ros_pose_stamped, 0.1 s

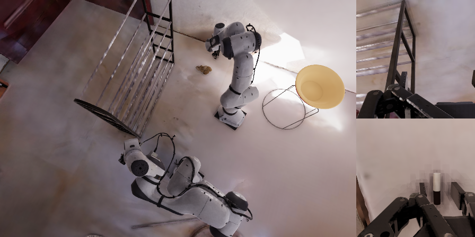R 352 -696 16, -16 0 -99, -3 100 0, 40. L 350 370 418, 50 -1 -86, -2 100 -3, 88. Camera 59 282 1468, 15 -20 -97, -80 -59 0
right_pose: {position: {x: 0.3517, y: -0.6959, z: 0.0156}, orientation: {x: 0.014, y: -0.997, z: -0.001, w: 0.078}}
right_gripper: {position: 0.0395}
left_pose: {position: {x: 0.3495, y: 0.3703, z: 0.4182}, orientation: {x: -0.014, y: 0.965, z: -0.011, w: 0.261}}
left_gripper: {position: 0.0878}

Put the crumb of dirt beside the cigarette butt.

right_pose: {position: {x: 0.3519, y: -0.6957, z: 0.0282}, orientation: {x: 0.013, y: -0.997, z: 0.000, w: 0.077}}
right_gripper: {position: 0.0397}
